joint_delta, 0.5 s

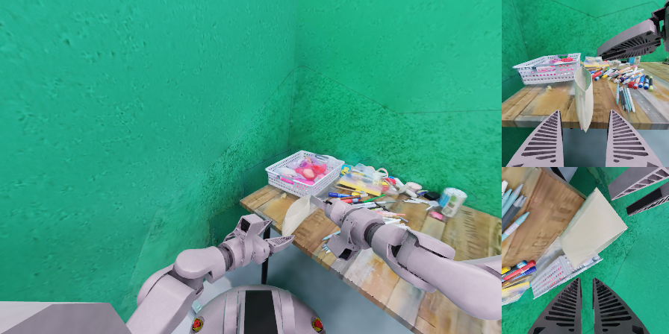R joints 13 -74 -160 -136 -94 -52 36, 290 -192 155, 91 22 -35, -4 88 47, 20. L joints 101 17 20 -122 -2 29 -22, 238 -70 69, 66 -67 -34, -71 -70 0, 83. Base. Camera -239 26 589, 87 0 -50, 0 -100 0

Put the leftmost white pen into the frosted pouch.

R497499500499500501499501 L501500500499500501500502 B500500500
